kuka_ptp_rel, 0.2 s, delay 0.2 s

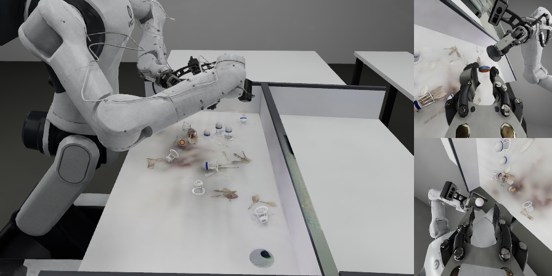R joints -37 -55 42 -91 21 34 79, 361 -20 215, -25 79 -56, -3 -59 -81, 41. L joints 37 -31 15 -128 -9 6 38, 315 37 196, 69 -71 -17, -35 -52 78, 24. Camera 383 -1096 653, -2 88 -48, 100 2 0

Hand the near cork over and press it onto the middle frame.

R: PTP_REL {A1 2.27, A2 1.18, A3 -4.22, A4 0.19, A5 5.09, A6 -0.78, A7 -3.38}
R: GRIP(40.4)
L: PTP_REL {A1 -0.11, A2 -0.03, A3 0.40, A4 1.07, A5 2.41, A6 -1.19, A7 0.55}
L: GRIP(0.0)
